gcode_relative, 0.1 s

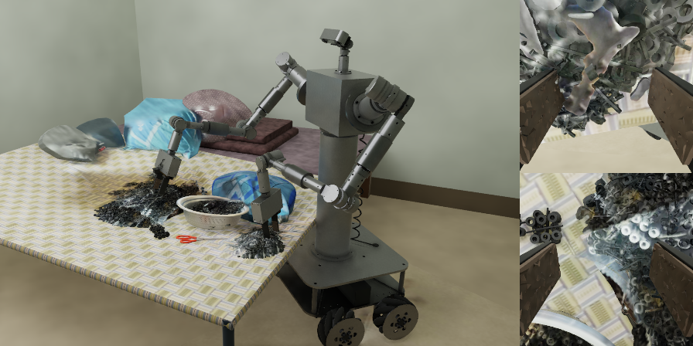R 671 -284 151, 39 9 -92, 22 -98 0, 61. L 291 98 57, -14 3 -99, -81 -59 9, 56. Camera 890 1615 902, -32 -88 -34, -94 34 0

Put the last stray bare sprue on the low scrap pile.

T1 G91 G1 X0.0 Y0.0 Z0.0 A0.0 B0.0 C0.0 S60.3
T2 G91 G1 X0.0 Y0.0 Z0.0 A0.0 B0.0 C0.0 S69.7
